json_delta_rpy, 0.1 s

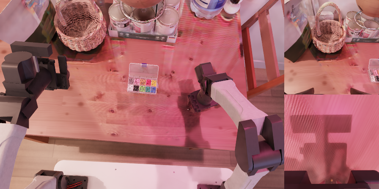R 327 -177 17, 1 -5 -100, -92 -39 1, 23. L 343 296 257, 78 -2 -62, -2 -100 0, 74. Camera 72 13 933, 31 1 -95, 6 -100 1

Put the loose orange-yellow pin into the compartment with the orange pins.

{}
